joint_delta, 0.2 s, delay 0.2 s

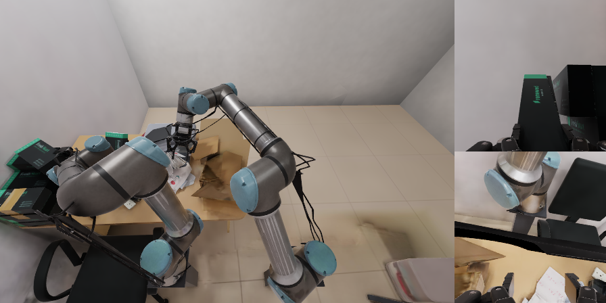R joints 123 -50 43 -58 -63 21, 404 267 304, -56 18 -81, -4 97 24, 60. L joints -37 -101 -107 -152 -117 90, 409 828 313, 17 99 -1, 0 -1 -100, 47. Camera -120 53 987, 64 -1 -77, -1 -100 1

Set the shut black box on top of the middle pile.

R500500500500500500501 L463417586499333500460
